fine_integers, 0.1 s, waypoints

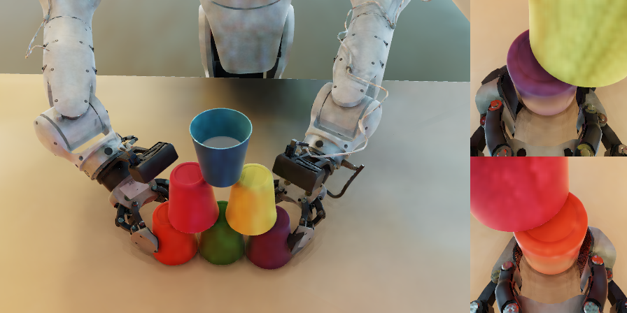R 563 -111 31, 54 69 -47, 79 -62 0, 70. L 567 51 31, 70 -53 -47, -60 -80 -1, 69. Camera 959 -10 595, -71 0 -70, 0 100 1
56318,-11074,3140,-21289,-10315,-12741,6990,56694,5116,3121,23228,-7867,13919,6860

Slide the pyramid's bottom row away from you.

57413,-10171,3455,-21103,-10427,-12705,5554,57499,4317,3510,23141,-7742,13921,5446
